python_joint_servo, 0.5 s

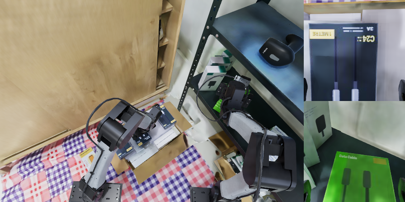R joints -5 97 52 18 26 6, 459 -363 537, 75 -50 -42, -51 -85 12, 97. L joints -33 131 64 -17 -19 -69, 334 97 278, 25 23 -94, 61 -79 -3, 98. Camera -8 31 1226, 49 1 -87, 4 -100 2
right.servo_j([-0.081, 1.700, 0.901, 0.309, 0.454, 0.102])
right.gripper.move(0.097)
left.servo_j([-0.580, 2.295, 1.115, -0.305, -0.328, -1.212])
left.gripper.move(0.098)

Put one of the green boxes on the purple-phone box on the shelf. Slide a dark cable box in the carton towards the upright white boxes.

right.servo_j([-0.092, 1.705, 0.902, 0.175, 0.425, 0.151])
right.gripper.move(0.098)
left.servo_j([-0.577, 2.346, 1.104, -0.284, -0.324, -1.201])
